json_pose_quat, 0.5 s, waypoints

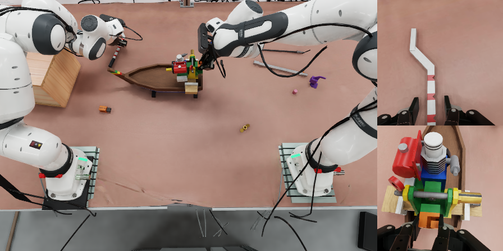R 410 -58 172, 1 46 -89, 100 -2 1, 29. L 678 376 16, 48 -7 -88, -27 -96 -7, 42. Camera -225 8 1027, 37 -1 -93, -2 -100 0
{"right": {"position": [0.410, -0.058, 0.172], "rotation": [0.163, -0.692, -0.682, -0.171], "gripper": 0.029}, "left": {"position": [0.678, 0.376, 0.016], "rotation": [0.002, -0.958, 0.144, -0.249], "gripper": 0.042}}

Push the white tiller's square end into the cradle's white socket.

{"right": {"rotation": [0.162, -0.692, -0.682, -0.170], "gripper": 0.000}, "left": {"position": [0.677, 0.376, 0.019], "gripper": 0.000}}
